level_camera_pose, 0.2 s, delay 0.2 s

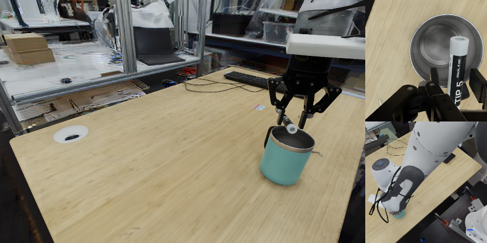R 255 223 382, -4 99 -14, -94 1 34, 40. Camera 360, 2 52 85, 100 -3 0
R564556346496599486406501534040

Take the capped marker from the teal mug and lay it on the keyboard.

R563556346496599487405500533040
